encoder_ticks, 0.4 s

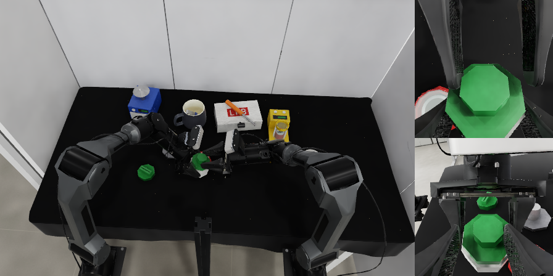R joints 20 100 -48 -86 -60 53, 269 -3 131, 5 95 -30, 99 -9 -14, 44. L joints -27 103 -70 -44 59 92, 271 23 85, -16 -62 -77, -99 12 11, 62. Camera -243 -19 961, 58 1 -81, 2 -100 0
2276,3181,1504,1070,1370,2647,44,1738,3215,1255,1545,2722,3093,62

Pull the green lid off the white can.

2301,3196,1493,1104,1400,2629,44,1738,3215,1255,1545,2722,3093,51
